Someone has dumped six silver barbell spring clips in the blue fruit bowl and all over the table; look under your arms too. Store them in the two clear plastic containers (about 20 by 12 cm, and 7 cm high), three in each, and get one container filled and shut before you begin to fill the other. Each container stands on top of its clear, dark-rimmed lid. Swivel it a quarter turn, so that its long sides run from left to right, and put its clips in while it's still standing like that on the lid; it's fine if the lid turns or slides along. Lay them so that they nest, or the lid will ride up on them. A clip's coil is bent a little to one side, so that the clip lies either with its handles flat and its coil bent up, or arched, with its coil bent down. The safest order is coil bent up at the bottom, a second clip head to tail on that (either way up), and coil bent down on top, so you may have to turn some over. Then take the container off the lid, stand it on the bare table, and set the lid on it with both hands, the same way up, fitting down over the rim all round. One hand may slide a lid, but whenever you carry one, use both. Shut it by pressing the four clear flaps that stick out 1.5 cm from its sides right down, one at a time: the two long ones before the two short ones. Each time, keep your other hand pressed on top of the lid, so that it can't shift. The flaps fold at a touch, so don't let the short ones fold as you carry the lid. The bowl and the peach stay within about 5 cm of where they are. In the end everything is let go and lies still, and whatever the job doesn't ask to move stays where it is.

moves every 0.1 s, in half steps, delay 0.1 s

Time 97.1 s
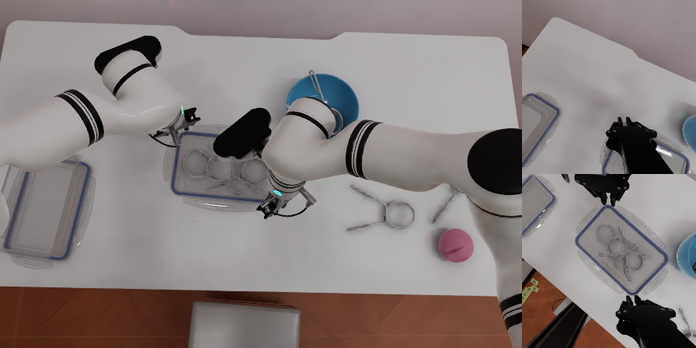C575 R510697280499600492577506564013e550584266 L463696320499598521593493537016e432591269

R552500464 L565500443
R560500467 L575500448
R564498469 L578500452
R543498484 L556500465
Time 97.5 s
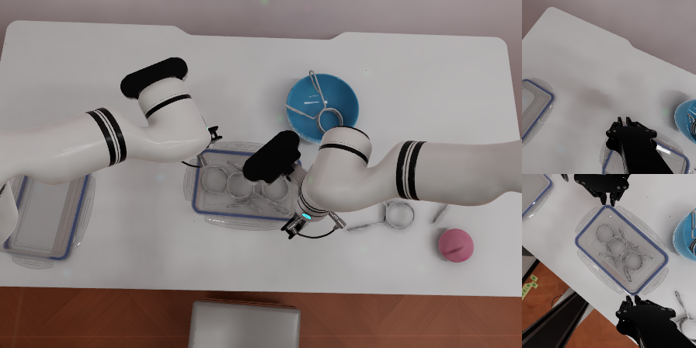C575 R521697272499600492577506564013e563582265 L474696311499598520593494537016e435591269

R543500488 L558500469
R549500486 L564500469
R543500488 L559500473
R534500496 L551500478
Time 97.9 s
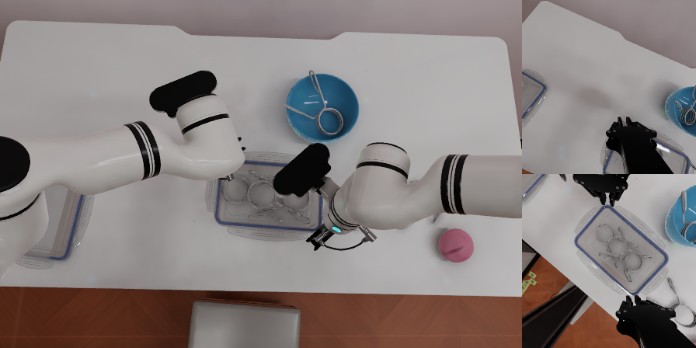C575 R531697268499600492577506564013e572580263 L484696307499598520593494536016e442591268

R532500496 L551498480
R536500494 L555498479
R528498495 L547500482
R522498499 L541500484
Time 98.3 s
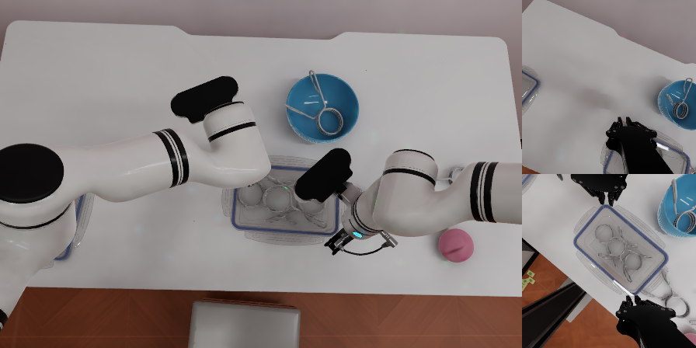C575 R538697266499600492577506564013e578579261 L491696305499598521593494536016e449592266

R518500499 L537500486
R512500501 L531500485
R504500502 L523500487
R506500502 L523500487e518490499
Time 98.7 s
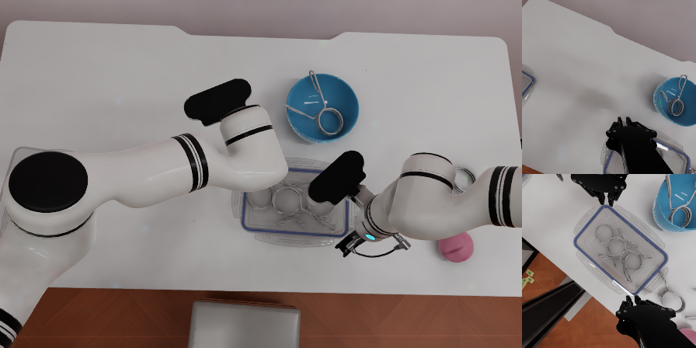C575 R542697265499600492577506564013e581578259 L495696304499598521593494536016e454592265

R508498502 L527500489e522488497
R506498502 L526498491
R496498508e504506496 L516498497
R487496511e500508498 L508498500
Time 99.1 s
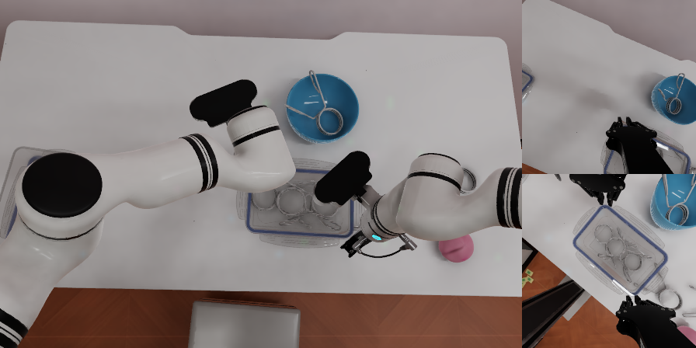C575 R544697265499600492577506564013e582577259 L497696303499598520593494536016e456590264

R488498509 L508498500
R490500506 L510498496
R490500504 L512498495
R490498502 L512498493
